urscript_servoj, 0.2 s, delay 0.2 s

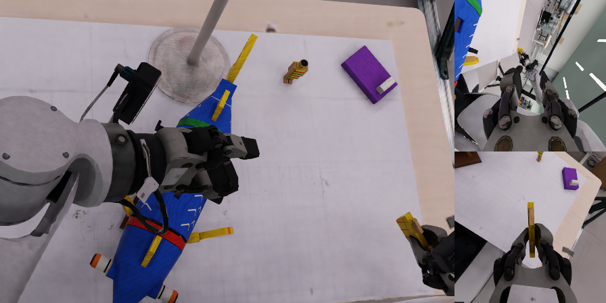R joints -140 -59 104 -108 -88 -20 -7, 211 -324 113, 71 34 -62, 56 -81 19, 11. L joints 88 -63 -71 -112 -16 29 -56, 295 17 294, 12 -92 -36, 33 -31 89, 33. Camera 147 199 852, 26 -28 -92, -8 -96 27
servoj([-2.4413, -1.0247, 1.8161, -1.8793, -1.5327, -0.3551, -0.1174]) # right
rq_move(232) # right
servoj([1.5387, -1.0954, -1.2391, -1.9619, -0.2749, 0.5017, -0.9790]) # left
rq_move(186) # left

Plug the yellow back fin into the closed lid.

servoj([-2.4261, -0.9999, 1.7271, -1.9141, -1.7345, -0.2502, -0.3611]) # right
rq_move(255) # right
rq_move(188) # left
